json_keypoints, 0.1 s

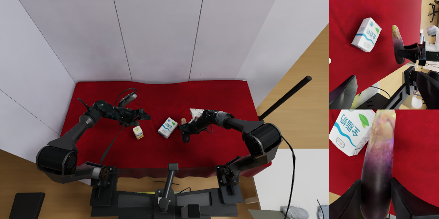R 208 -119 112, 8 40 -91, 11 -92 -39, 37. L 226 103 226, 11 -72 -69, -3 -69 72, 83. Camera -186 2 1013, 51 -1 -86, -2 -100 0
{"right": {"points": [199.0, -166.6, 221.5, 204.9, -92.9, 122.7, 211.2, -145.2, 100.6]}, "left": {"points": [212.6, 189.3, 308.8, 224.4, 67.5, 263.2, 227.1, 138.7, 189.3]}}

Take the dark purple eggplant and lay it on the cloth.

{"right": {"points": [203.9, -162.2, 249.1, 210.5, -83.6, 158.1, 213.6, -99.7, 146.6]}, "left": {"points": [238.4, 168.8, 290.8, 247.6, 44.5, 252.7, 242.5, 109.7, 174.7]}}
